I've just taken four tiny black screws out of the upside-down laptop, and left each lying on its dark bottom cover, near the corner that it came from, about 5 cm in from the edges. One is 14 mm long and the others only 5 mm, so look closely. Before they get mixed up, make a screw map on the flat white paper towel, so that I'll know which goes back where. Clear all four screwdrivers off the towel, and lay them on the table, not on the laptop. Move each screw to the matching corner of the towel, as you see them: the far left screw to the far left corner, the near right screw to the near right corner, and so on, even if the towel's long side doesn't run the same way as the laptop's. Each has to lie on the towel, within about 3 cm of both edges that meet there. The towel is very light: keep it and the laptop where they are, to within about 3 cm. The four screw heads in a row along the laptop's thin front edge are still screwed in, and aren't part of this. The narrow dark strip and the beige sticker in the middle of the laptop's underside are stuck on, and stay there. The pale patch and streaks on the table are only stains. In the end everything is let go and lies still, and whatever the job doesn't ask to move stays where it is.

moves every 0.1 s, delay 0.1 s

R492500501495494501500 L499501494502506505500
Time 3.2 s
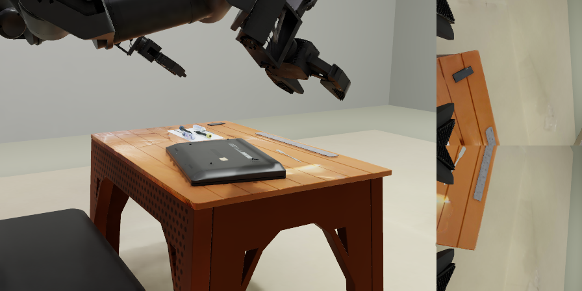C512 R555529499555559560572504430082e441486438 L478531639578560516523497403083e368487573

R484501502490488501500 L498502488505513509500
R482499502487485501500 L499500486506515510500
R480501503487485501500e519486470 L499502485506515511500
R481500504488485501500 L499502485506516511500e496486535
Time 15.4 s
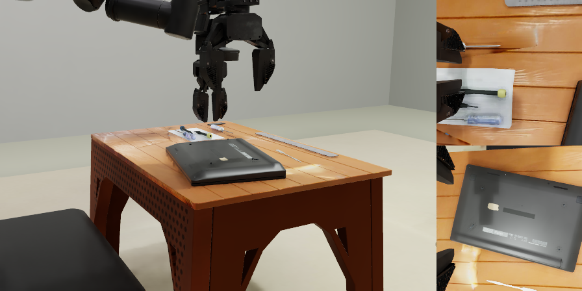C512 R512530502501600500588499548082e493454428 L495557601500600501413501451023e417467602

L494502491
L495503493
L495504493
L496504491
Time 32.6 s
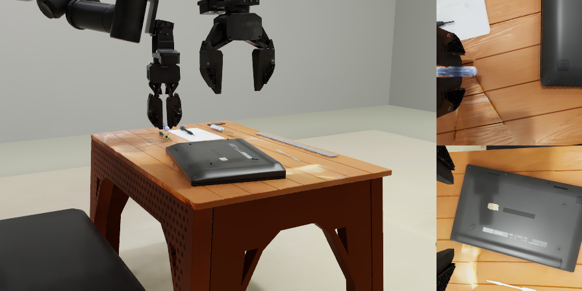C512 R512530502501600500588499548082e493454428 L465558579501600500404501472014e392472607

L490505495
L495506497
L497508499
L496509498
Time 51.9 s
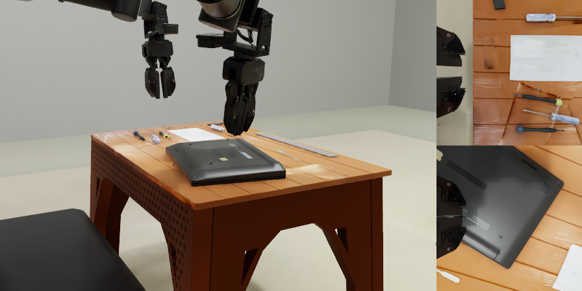C512 R512552533491598517567493574003e491465444 L458544633508599487413500451015e374454623

R492502533504510503500
R493502533504510504500
R494502533504511504500
R494502533505511503500
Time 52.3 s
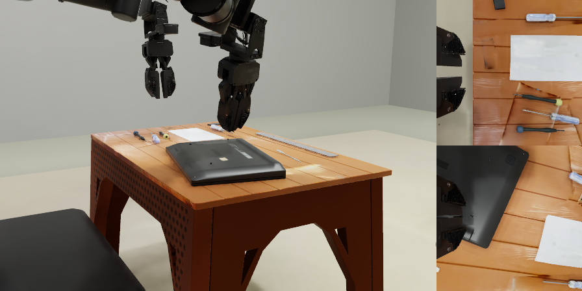C512 R509552547489596525578493562003e488470454 L458544633508599487413500451015e374454623

R492502533505510504500
R492502532504510504500
R494502532504511503500
R493502532504511504500
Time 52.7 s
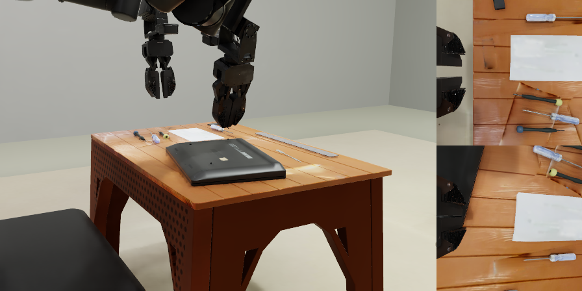C512 R506552561489594533587493549003e483474464 L458544633508599487413500451015e374454623

R493502532504511504500
R494502532504511504500
R493503532504510504500
R493503531504510504500
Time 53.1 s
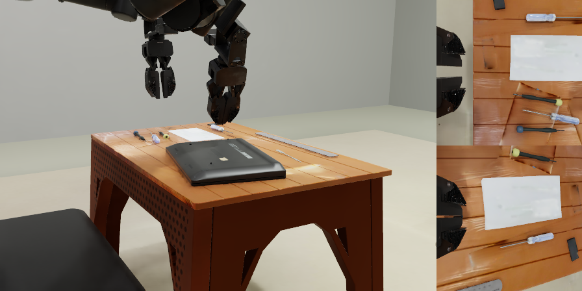C512 R503552575490591541594495535003e478477475 L458544633508599487413500451015e374454623

R496503518502506502500e499497513
R497508513502506502500e501496510
R501512514502507501500
R495511516502506502500
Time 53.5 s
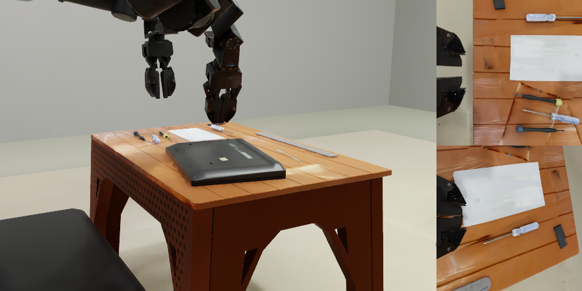C512 R501555584492588546597497523003e475476482 L458544633508599487413500451015e374454623

R496507509501503502500
R499509502500502501500e504497503
R501511501500503501500e506496501
R502511500
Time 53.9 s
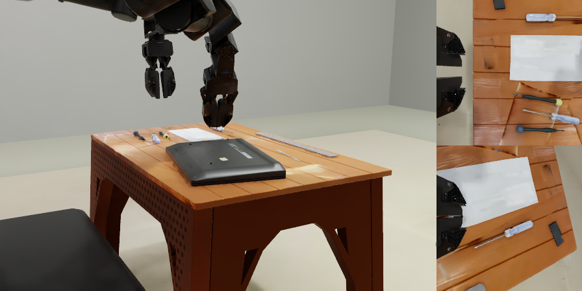C512 R500558587491587548598500518003e474476485 L458544633508599487413500451015e374454623

R501510500501501500500
R499508502
R498509501500502501500
R499508502e505496502
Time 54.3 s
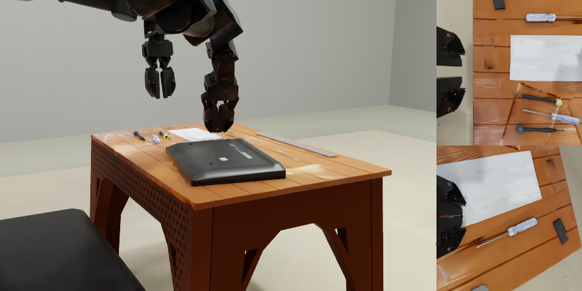C512 R500561587492587549599499517003e474475486 L458544633508599487413500451015e374454623

R499507501501501501500e507496500
R504504498
R501503498
hold
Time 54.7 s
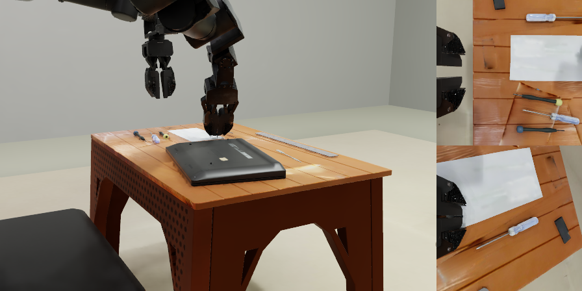C512 R500563588492586550599500515003e475474486 L458544633508599487413500451015e374454623

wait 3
R499500500500500500514
R500500500500500500512
R500499500500500500509
R500498500
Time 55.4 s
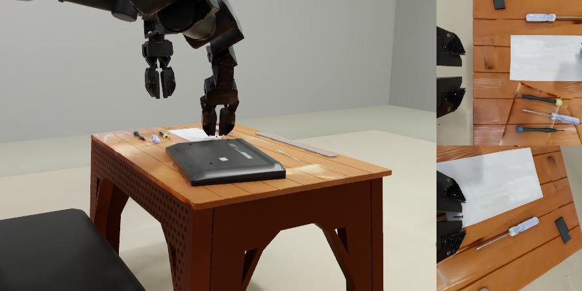C512 R500563588492586550599500515013e476474486 L458544633508599487413500451015e374454623

R500487498499500499500e511495494
R500477496e516493490
R503473487497497497500
R500476478496496498500
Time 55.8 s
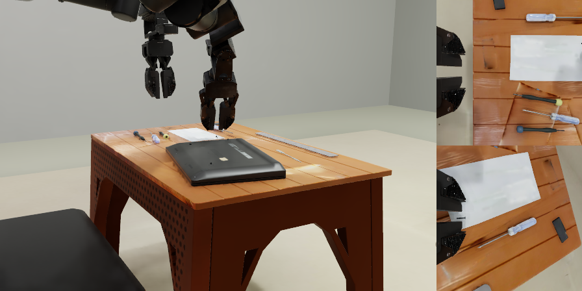C512 R499557585492588547599500516014e480473482 L458544633508599487413500451015e374454623

R499486470495496498500
R499493468495496498500
R498497466495496498500
R499498465495496498500
